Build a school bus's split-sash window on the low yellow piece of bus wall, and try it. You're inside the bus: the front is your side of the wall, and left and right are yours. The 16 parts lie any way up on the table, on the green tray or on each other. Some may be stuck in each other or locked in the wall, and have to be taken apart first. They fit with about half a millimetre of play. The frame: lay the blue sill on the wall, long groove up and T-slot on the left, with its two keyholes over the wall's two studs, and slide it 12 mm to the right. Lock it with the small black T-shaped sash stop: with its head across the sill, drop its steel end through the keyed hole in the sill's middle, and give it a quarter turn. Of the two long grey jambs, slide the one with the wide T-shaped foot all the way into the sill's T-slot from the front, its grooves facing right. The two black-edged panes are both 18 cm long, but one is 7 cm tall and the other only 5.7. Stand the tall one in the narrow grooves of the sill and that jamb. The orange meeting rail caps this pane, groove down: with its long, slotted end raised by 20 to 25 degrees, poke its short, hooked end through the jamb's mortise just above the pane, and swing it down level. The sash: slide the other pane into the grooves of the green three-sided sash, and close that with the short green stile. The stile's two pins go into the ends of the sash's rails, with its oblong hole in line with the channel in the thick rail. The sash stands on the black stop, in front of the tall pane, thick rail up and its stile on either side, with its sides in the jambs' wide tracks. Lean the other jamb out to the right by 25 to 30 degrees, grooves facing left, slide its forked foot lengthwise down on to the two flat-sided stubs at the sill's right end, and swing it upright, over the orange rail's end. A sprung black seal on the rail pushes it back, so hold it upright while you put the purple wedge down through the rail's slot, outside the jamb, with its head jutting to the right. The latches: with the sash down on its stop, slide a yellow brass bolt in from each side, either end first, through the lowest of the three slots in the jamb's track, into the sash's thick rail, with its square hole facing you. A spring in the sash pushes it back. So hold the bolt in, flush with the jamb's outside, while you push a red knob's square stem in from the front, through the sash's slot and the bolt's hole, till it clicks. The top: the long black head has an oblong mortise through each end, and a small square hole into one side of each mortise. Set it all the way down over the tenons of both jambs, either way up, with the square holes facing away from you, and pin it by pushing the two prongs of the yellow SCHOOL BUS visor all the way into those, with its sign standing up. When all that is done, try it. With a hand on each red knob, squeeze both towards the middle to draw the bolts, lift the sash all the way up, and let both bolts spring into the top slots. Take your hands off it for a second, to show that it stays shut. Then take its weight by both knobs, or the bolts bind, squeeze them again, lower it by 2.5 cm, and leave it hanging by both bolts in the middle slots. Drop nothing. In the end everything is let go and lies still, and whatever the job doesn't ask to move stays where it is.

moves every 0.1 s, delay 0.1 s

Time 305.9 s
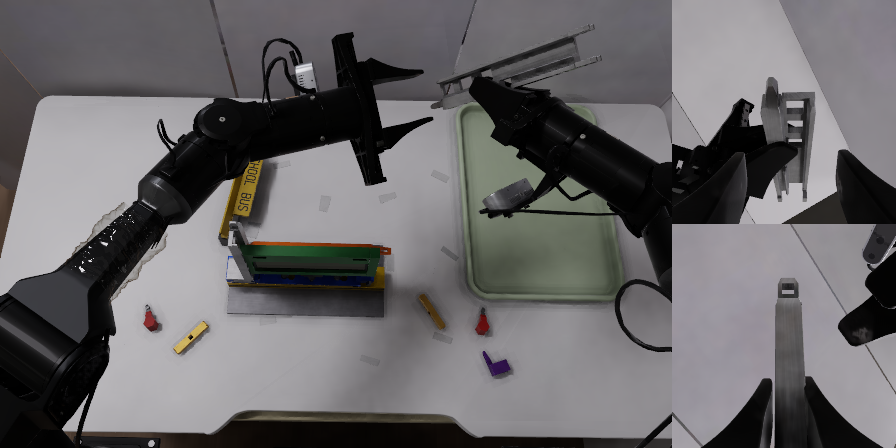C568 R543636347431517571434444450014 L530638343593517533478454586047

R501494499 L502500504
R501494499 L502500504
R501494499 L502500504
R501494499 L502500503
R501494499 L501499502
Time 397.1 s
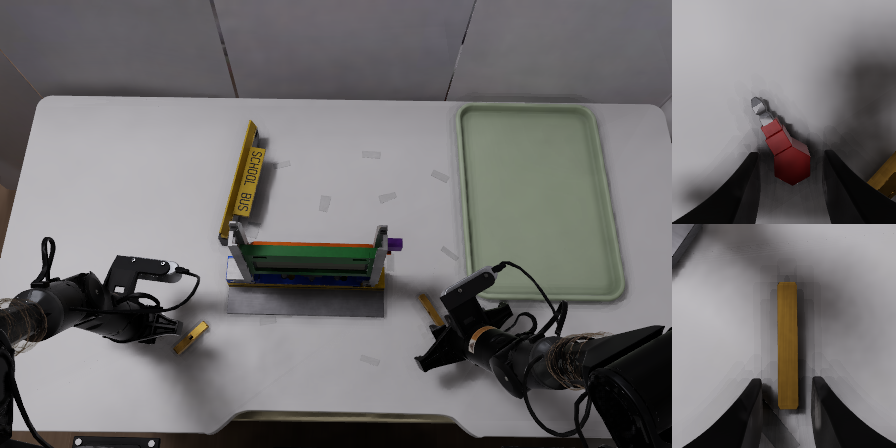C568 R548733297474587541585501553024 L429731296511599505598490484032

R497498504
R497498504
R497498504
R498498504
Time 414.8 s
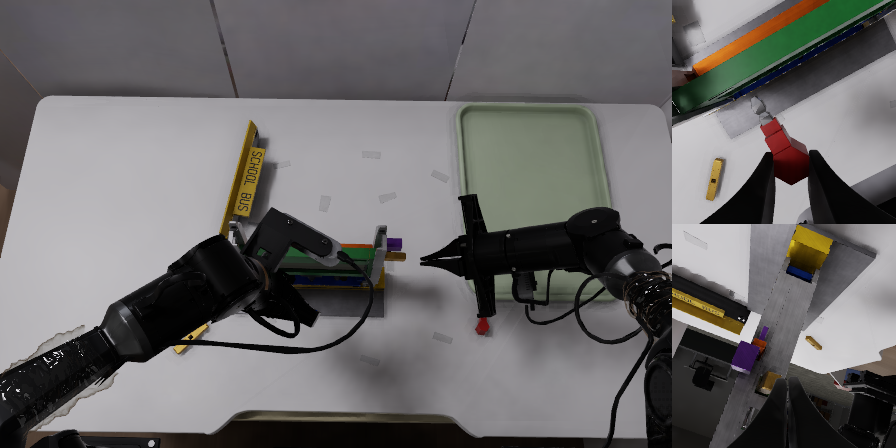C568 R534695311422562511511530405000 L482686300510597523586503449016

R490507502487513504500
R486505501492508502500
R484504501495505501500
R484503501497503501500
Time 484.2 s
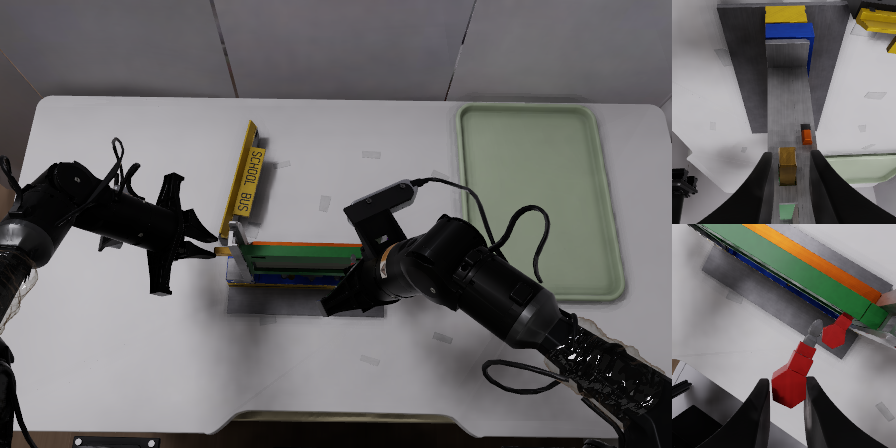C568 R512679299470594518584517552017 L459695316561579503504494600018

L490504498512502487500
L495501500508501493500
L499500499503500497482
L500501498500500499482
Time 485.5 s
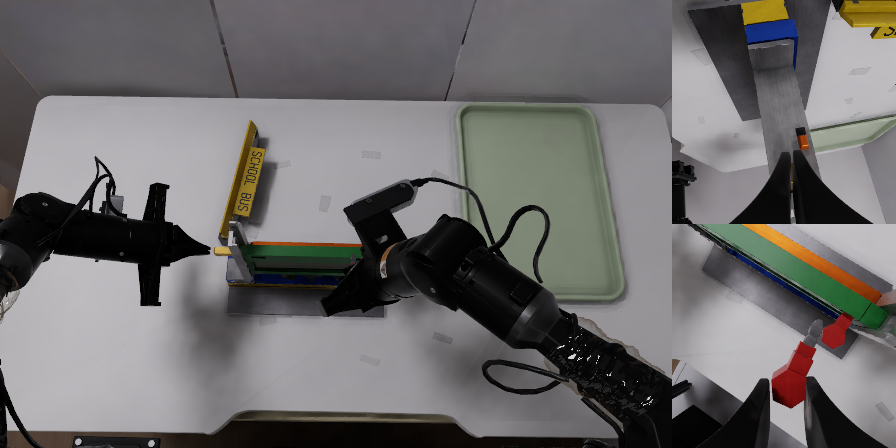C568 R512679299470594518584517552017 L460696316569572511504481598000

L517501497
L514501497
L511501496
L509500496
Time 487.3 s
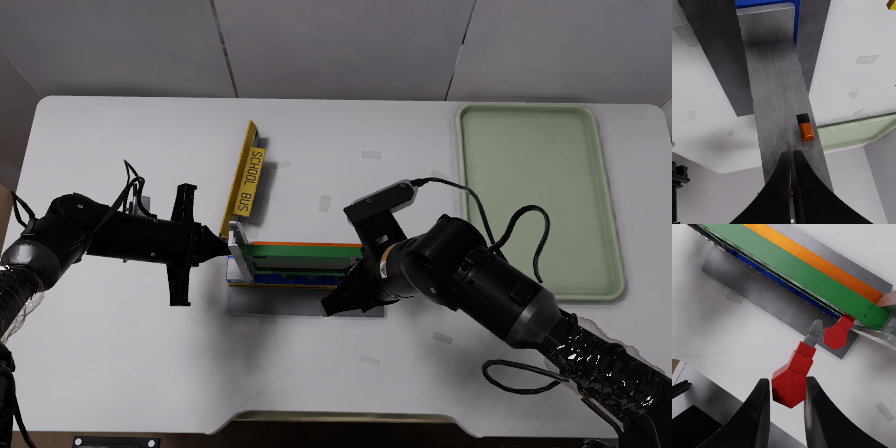C568 R512679299470594518584517552017 L468697316569572511503482598000

L502498497
L502499497
L501499497
L501499497
L501498497
L501498497
L501499497
L501499497
L501498498
L501499498
L501499498
R487507501501502496490 L501499497
R474514501502504493490 L501499498
R474516501502504493490 L501499498
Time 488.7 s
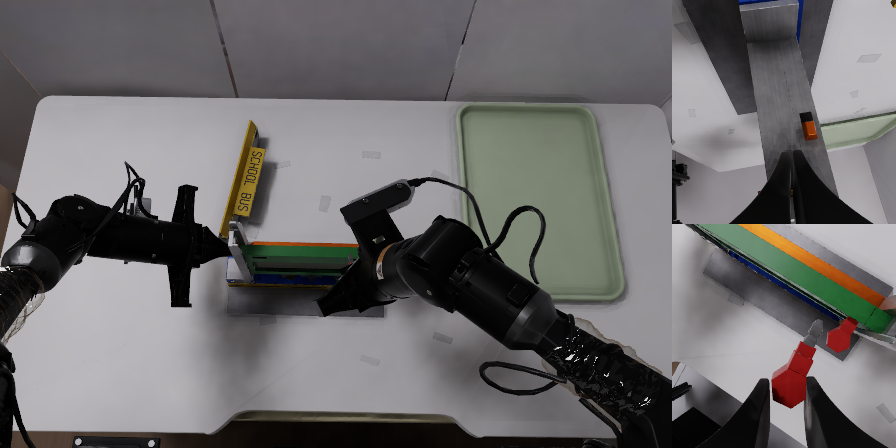C568 R508679300471594520585515551017 L468697316569572511502482598000

R473521499502505493490 L501499498
R469522498504505494490 L501499497
R473518498503504495490 L501499497
R470519499504504496490 L501499498
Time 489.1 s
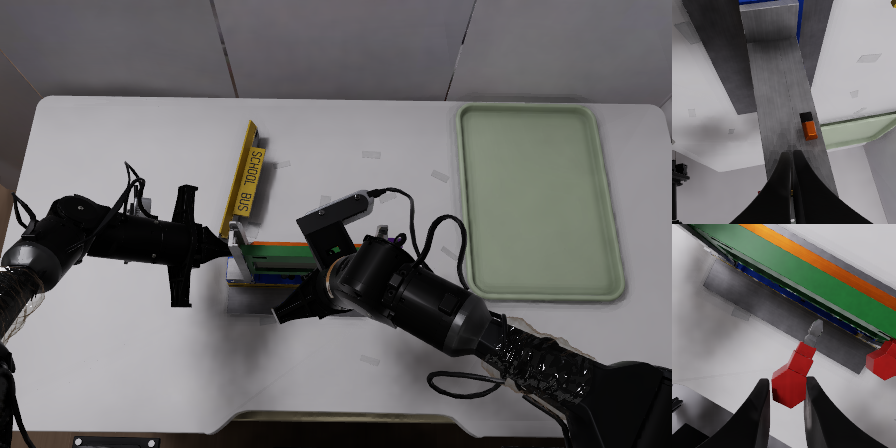C568 R498685299479595525588507547017 L468697316569572511502482598000

R466519499505504497490 L501499498
R470517499504503498490 L501499498
R470517500503502499490 L501499498
R472516502503501499490 L501499498
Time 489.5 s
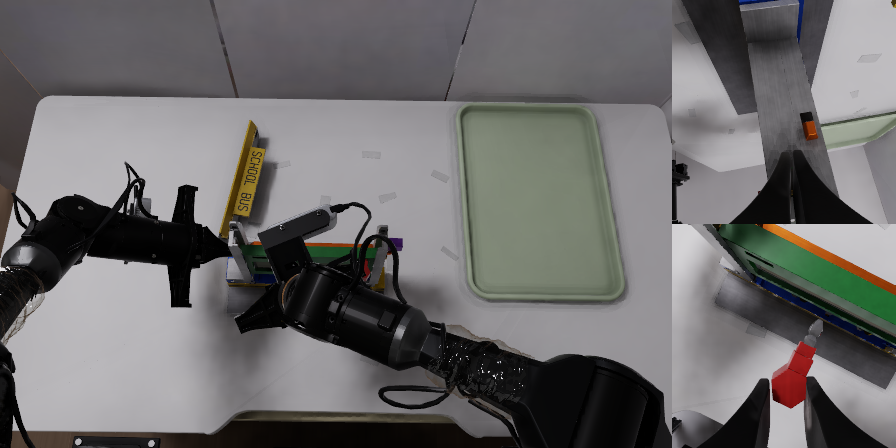C568 R489689298482594530589503545017 L468697316569572511502482598000

R472516502 L501499498
R480514501502501499490 L501499498
R484513502 L501499498
R486512503 L501499498
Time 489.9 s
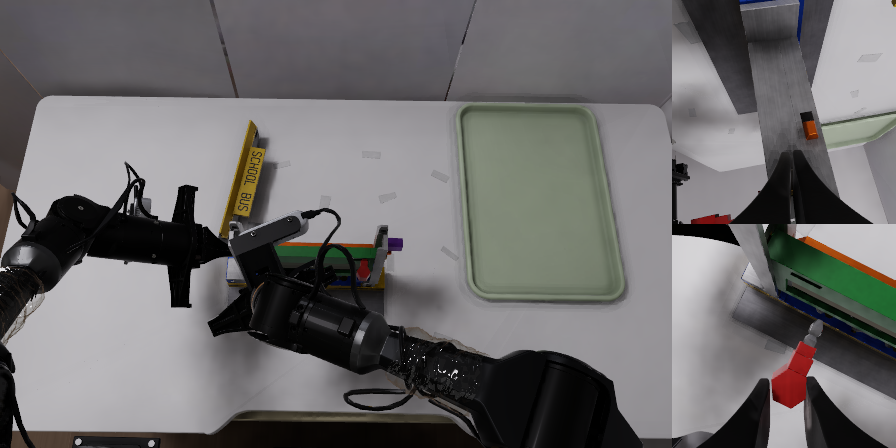C568 R481692299482593532590502544017 L468697316569571511503482598000

R487512503
R489512502
R494510502
R497508504
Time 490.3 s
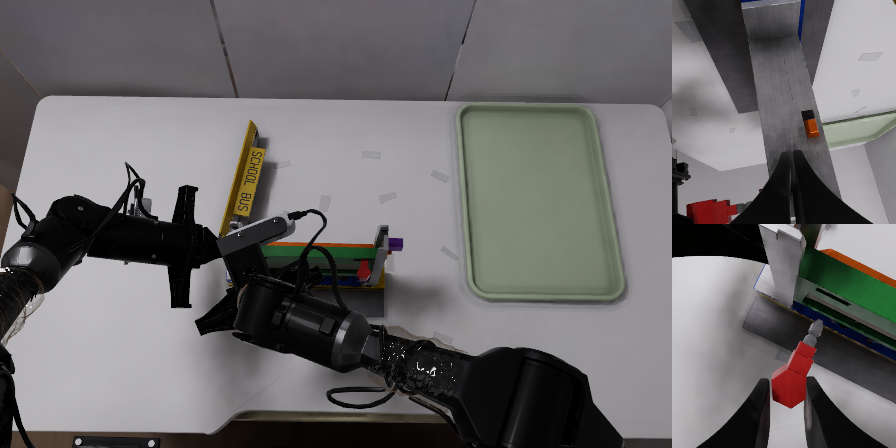C568 R477694300482593533590502544017 L468697315569571511503482598000

R500507507
R501506508
R502507508
R502507509
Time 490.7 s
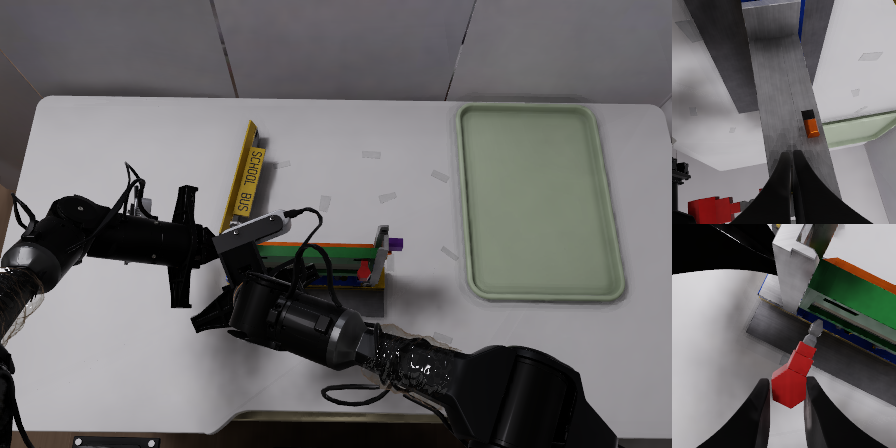C568 R476694301481592533590503544017 L468697315569571511503482598000

R503507506
R503507504
R503508502
R503508501
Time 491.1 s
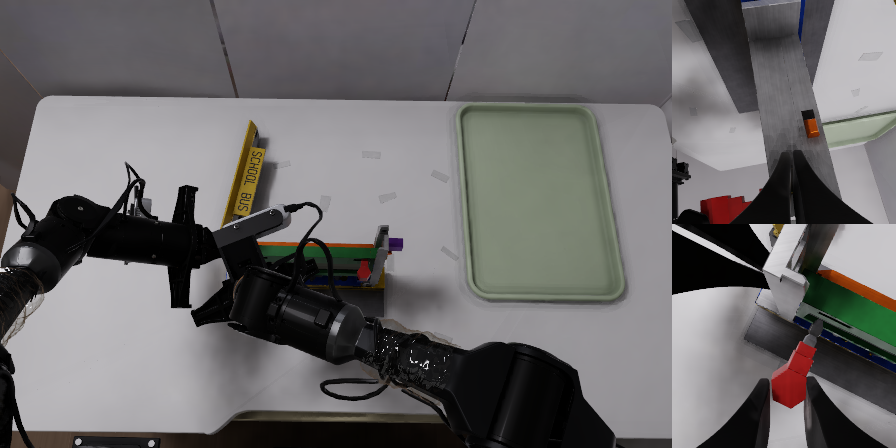C568 R476694302481592534590502544017 L468697315569571511503482598000

R503508501
R503508501
R503508501
R503508501
R503508501
R503507501
R502504500
R501502499
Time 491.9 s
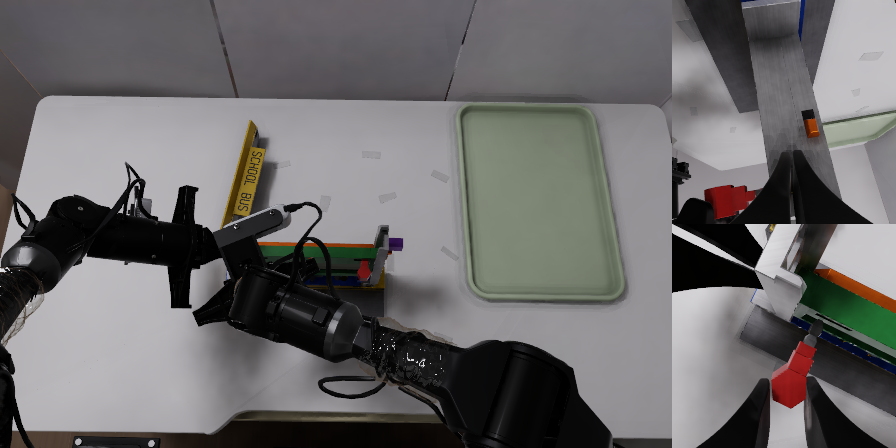C568 R477696303483593533590501544017 L468697315569571511503482598000

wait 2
R502502501500500500490
R503503502
R502503502
R502503501
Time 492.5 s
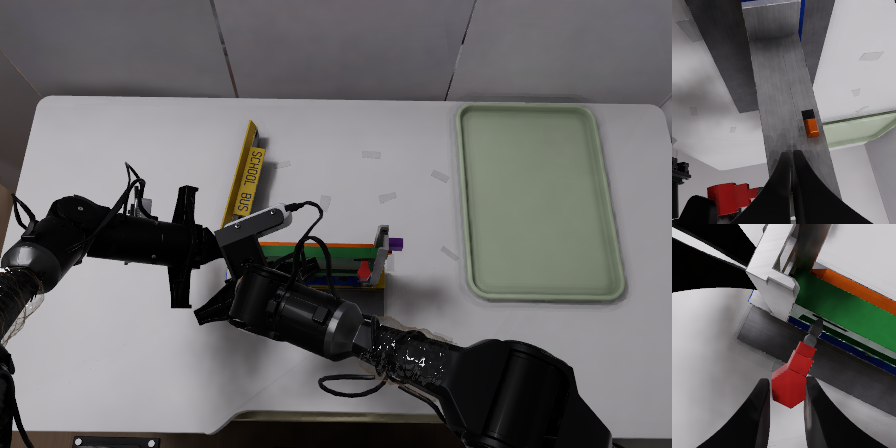C568 R477696303483593533590501544017 L468697315569571511503482598000

hold
hold
hold
hold
hold
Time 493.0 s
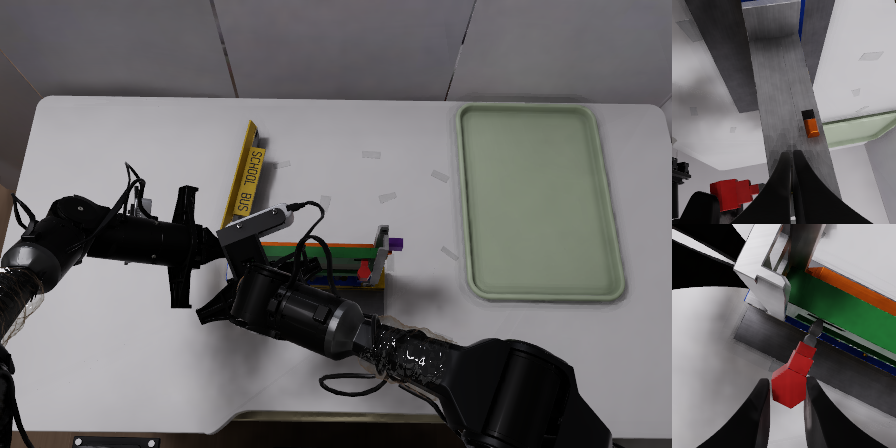C568 R478697303484593533590500544017 L468697315569571511503482598000

hold
hold
hold
hold
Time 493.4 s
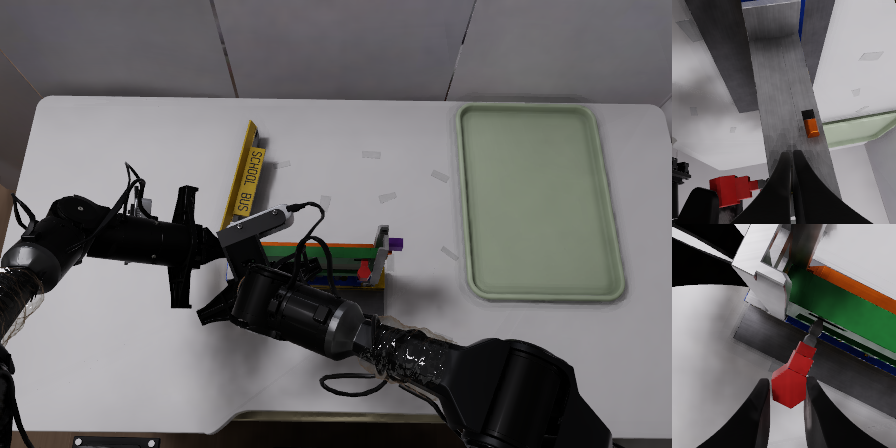C568 R477697303483593533590501544017 L468697315569571511503482598000

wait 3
R500498501
R500498501501500501490
hold
hold
R499498501
R500498501
R500498501
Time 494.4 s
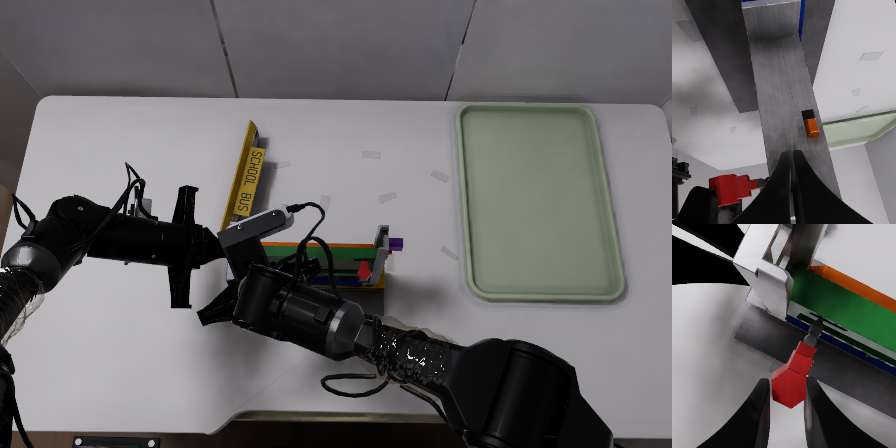C568 R477697303482593533589501545017 L468697315569571511503482598000

R500498501
R500498501
R500498501
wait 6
R500500501
R500499501
hold
R500499502
R500499503
R500499504
R499498505
R499499506
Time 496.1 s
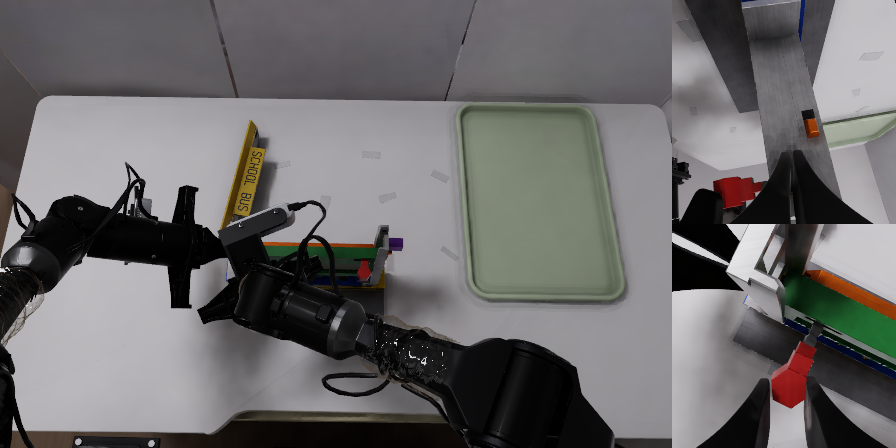C568 R478696304482592534590501544017 L468697315569571511503482598000

R499499506
R499501505
R499501505
R499501504
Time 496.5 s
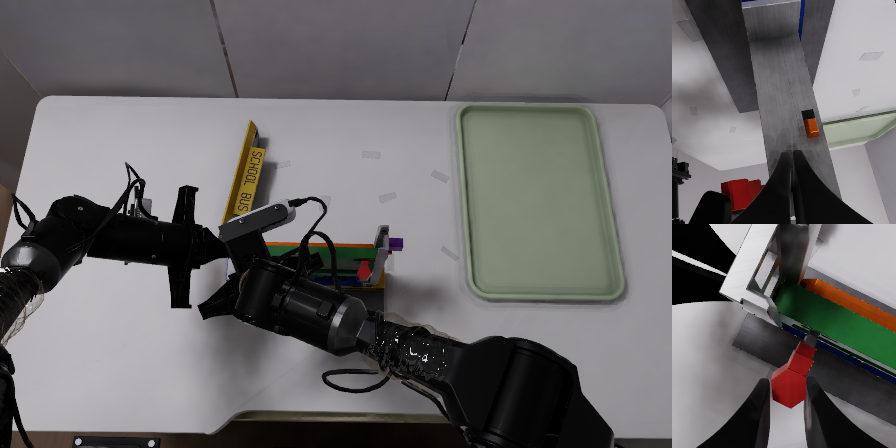C568 R478696305482592534590501544017 L468697315569571511503482598000

R499500503
R499500503
R499501502
R499501502
R499501502
R499500502
R499500502
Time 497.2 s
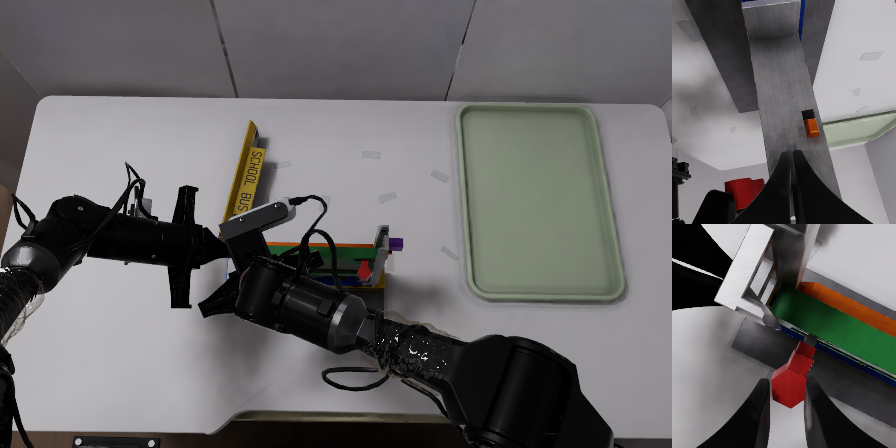C568 R478696306482592534590501544017 L468697315569571511503482598000

hold
hold
hold
hold
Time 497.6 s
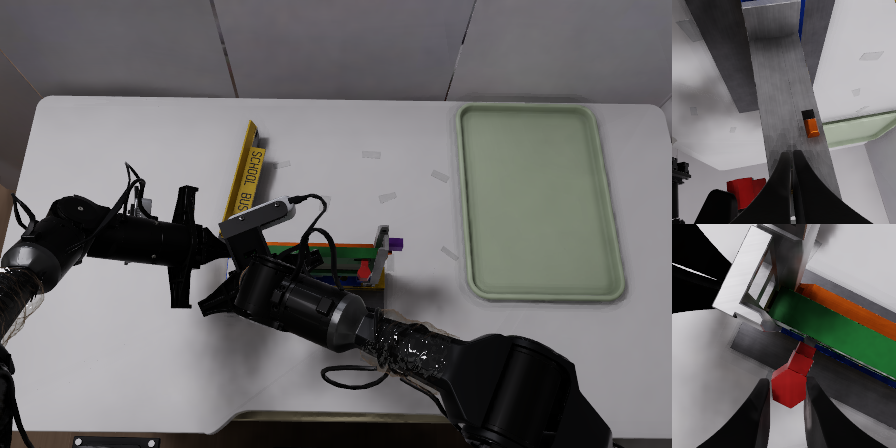C568 R478696306482593534590501544017 L468697315569571511503482598000

hold
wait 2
R499500502
R500500504
R500501505
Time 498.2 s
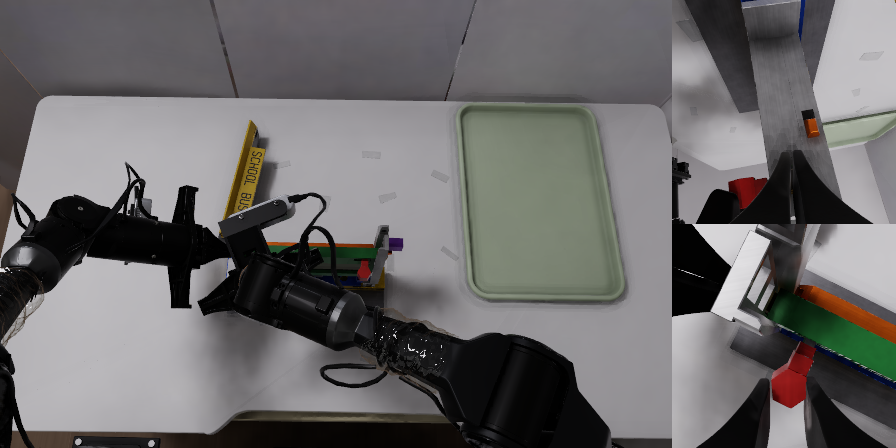C568 R478696307483593533590501544017 L468697315569571511503482598000

R500500505
R499501505
R499501505501500500490
R500501504
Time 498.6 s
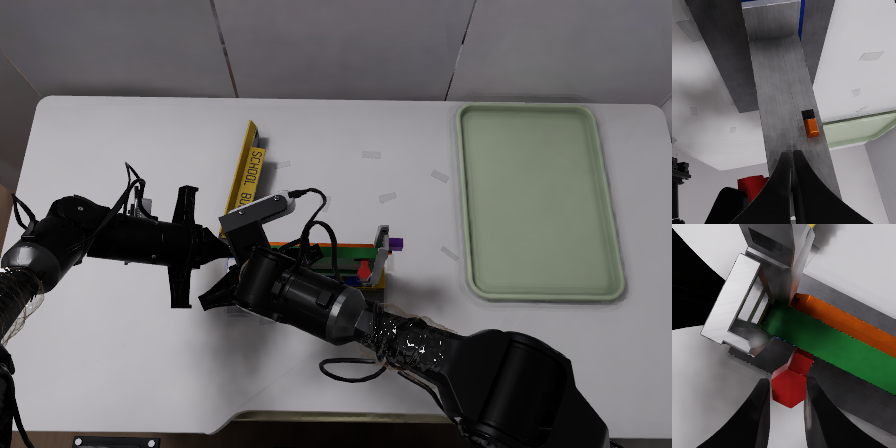C568 R478696308482593533590501544017 L468697315569571511503482598000

R500501504
R500501504
R500501504
R500501504
R500501503
R500501503
R500501503
R500500503
R500501503
R500500503
R500500503
R500501503
R500501502
R500502500
R500501500501500500514
R500502501501500500510
R500502501501500500506
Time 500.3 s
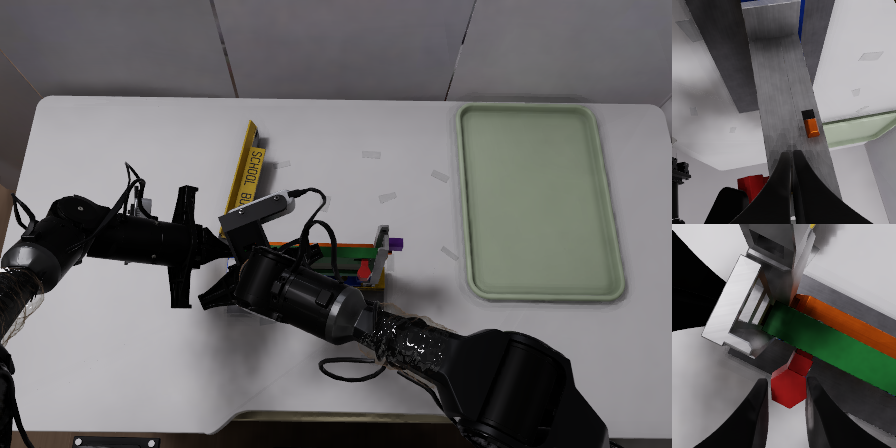C568 R477696309482592535590501544026 L468697315569571511503482598000

R501503497
R501503496
R501503496
R501503496
R501503496
R501503496
R501503497
R501502497
R501502498
